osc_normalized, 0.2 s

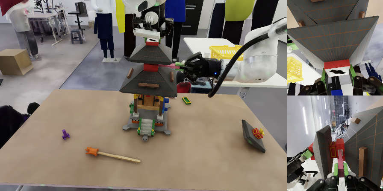R 514 -115 301, 10 100 1, 0 1 -100, 13. L 528 -5 403, 50 -6 -86, 11 99 0, 49. Camera -101 18 577, 82 1 -57, 3 -100 2

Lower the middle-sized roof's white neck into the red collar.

[-0.002, 0.004, 0.000, 0.000, 0.000, 0.000, 1.00, 0.000, 0.000, 0.000, 0.000, 0.000, 0.000, 0.81]
